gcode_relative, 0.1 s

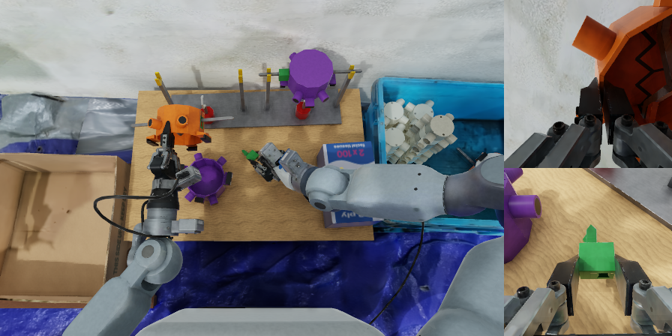R 466 10 205, 48 57 -67, 77 -64 1, 29. L 460 198 454, 100 -2 9, 8 -25 -97, 4. Camera 143 1 1184, 28 1 -96, 0 -100 -2

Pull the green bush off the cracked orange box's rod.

T1 G91 G1 X0.9 Y-0.5 Z-5.1 A0.0 B0.0 C0.0 S0.0
T2 G91 G1 X0.0 Y0.0 Z0.0 A0.0 B0.0 C0.0 S0.0
